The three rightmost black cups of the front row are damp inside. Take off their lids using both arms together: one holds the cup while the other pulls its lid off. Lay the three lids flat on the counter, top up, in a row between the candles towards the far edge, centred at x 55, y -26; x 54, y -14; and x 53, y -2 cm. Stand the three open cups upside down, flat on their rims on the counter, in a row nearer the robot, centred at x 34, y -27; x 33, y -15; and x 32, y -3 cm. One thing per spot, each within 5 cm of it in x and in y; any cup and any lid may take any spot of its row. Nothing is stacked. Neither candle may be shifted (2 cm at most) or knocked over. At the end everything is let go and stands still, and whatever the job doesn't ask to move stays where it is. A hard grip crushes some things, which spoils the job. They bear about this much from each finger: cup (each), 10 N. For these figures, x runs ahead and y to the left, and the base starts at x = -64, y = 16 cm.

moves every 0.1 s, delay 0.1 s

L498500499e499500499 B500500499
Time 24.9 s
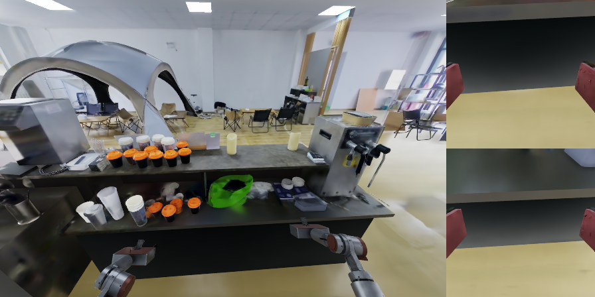C526 R605697397501567574600499499084e608659259 L396711377501567574600500499084e388662239 E500526

R504496503 L497500495499499501500e497500497
R505496503 L491500491499497503500e493499494
R503497502 L486500487499496505500e488499491
R503497502 L481498483499494507500e485498489
R503497502 L476495481499493508500e482497488
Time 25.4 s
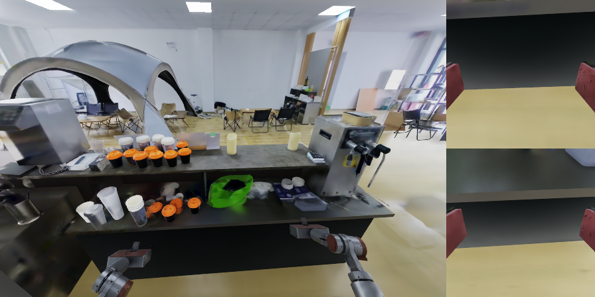C526 R605697397501567574600499499084e608659259 L389711374492568573600506505084e383662236 E500526

R502498501 L473491480501492509500e480496486
L472486478503491509500e477494484
L473481477505491509500e476493483
L475475477507491509500e475492483
L477469478510491508500e474491483
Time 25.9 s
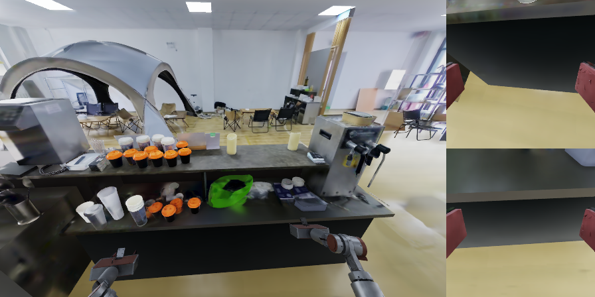C526 R605697397501567574600499499084e608659259 L372701362466558574594521526084e370658228 E500526

L482464479513492507500e474490484
L487461479514493506500e476489485
L492459479516494504500e476488486
L496458479517496503500e477488487
L500459480516498501500e480488488
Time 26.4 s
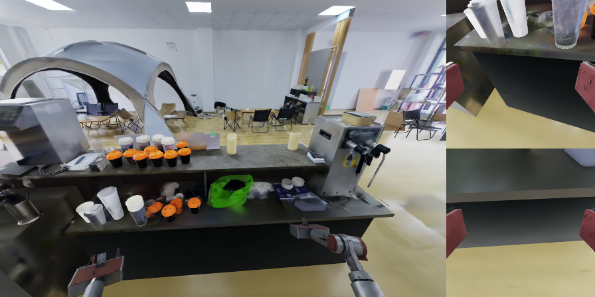C526 R605697397501567574600499499084e608659259 L365679351452532582588519545084e357652221 E500526

L504461481516499499500e482489490
L506464482515500499500e484490492
L507469484513501499500e486491494
L507475486511501498500e489493495
L505482489508501498500e493495496
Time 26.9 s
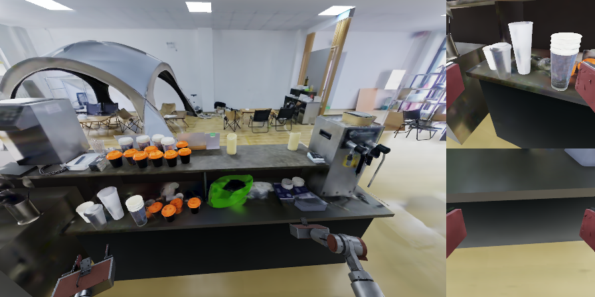C526 R605697397501567574600499499084e608659259 L367662343452511587588505548084e349647217 E500526

L503490493504501499500e496497497
L502497497e499500499
hold
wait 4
L501495500
L500489500
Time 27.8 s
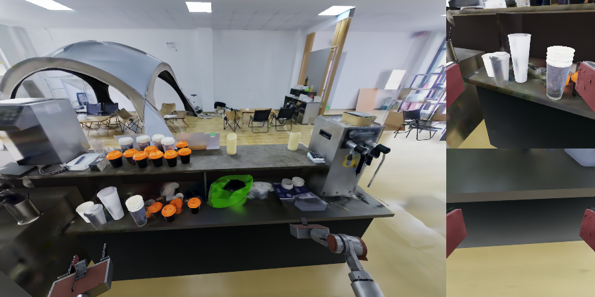C526 R605697397501567574600499499084e608659259 L368657341453506588588501547084e347645215 E500526

L500487500
L500486500
L500486500
L500487500
L500486500
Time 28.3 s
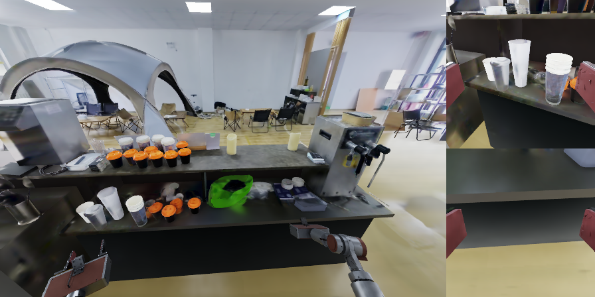C526 R604701398501567575600499499084e607662260 L367655341453506588588501547084e346648215 E500526

L500485500
L500485500e495484507
R500503500 L500485500e494483507
R500504500 L500484500
R500504499 L500484500
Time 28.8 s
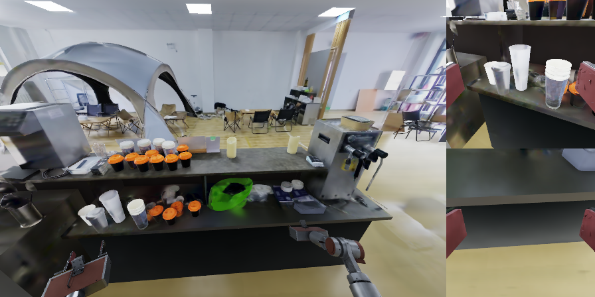C526 R609698401501567575600499499084e612654262 L371646342452507588588502548084e349639218 E500526

R500505500 L500485500
R500506500 L500485500
R500505500 L500485500
R500506499 L500484500
R500506499 L500484500e495484507
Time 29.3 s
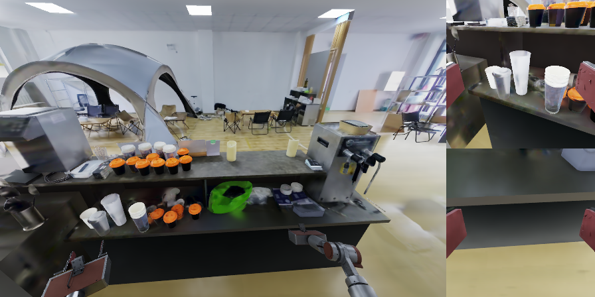C526 R608713398502567575600499499084e611663259 L371655340453507588588502547084e346647219 E500526

R500505500 L500485500e494484508
R500506500 L500485501
R500506500 L500485501
R501506499e500482501 L499482502e516489480
R501505499e500476502 L502484501e547504422
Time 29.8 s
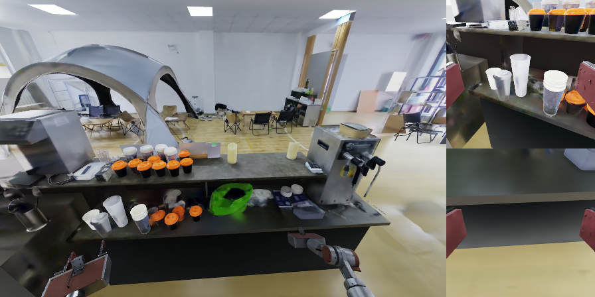C526 R606714399503567575600499497084e606657260 L368645347455504589589501545084e330634242 E500526

Re499475504 L497485497e535494445
R500502500 L500486497e485477524
R500503501 L500486498
R500509499 L498482502
R501508499 L499482503e481469559
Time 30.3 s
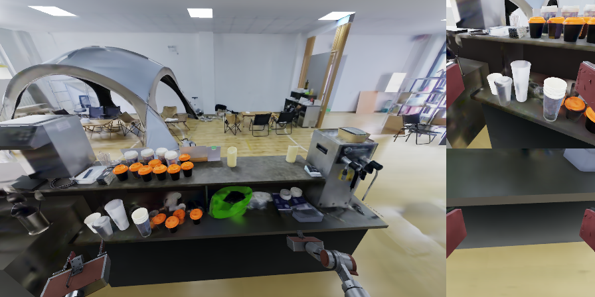C526 R606719400501567574600499499084e608656262 L369646342453508588588500548084e331633242 E500526

R501506500 L498481504
R500503500 L500491501
L500497500
R500504500
R500504500
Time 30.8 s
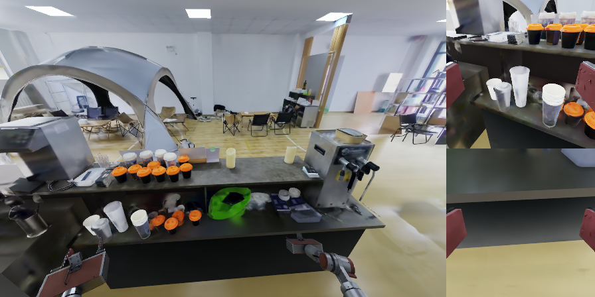C526 R609724394502567574600499499084e611657256 L371645337453506588588501547084e329628250 E500526

R500503500
hold
hold
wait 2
R491495503500499501500e498499502
R466483509501496502500e493499506
